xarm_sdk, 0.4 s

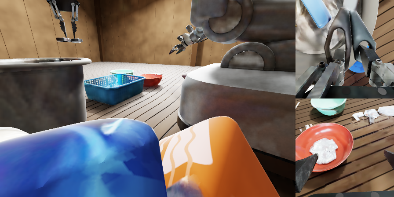R 382 -438 292, 80 -15 -58, -19 -98 -1, 101. L 387 402 371, 8 -5 -100, -49 -87 0, 22. Camera -153 670 330, 55 -76 -35, -81 -59 0
right.set_servo_cartesian([382.2, -437.5, 292.3, -179.2, -54.3, -11.4])
right.set_gripper_position(850)
left.set_servo_cartesian([386.8, 402.1, 371.1, 179.9, -5.5, -29.4])
left.set_gripper_position(187)

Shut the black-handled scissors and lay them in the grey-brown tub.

right.set_servo_cartesian([382.2, -437.5, 292.3, -179.3, -54.4, -11.3])
left.set_servo_cartesian([402.2, 444.4, 339.4, 179.9, -4.8, -19.2])
left.set_gripper_position(95)
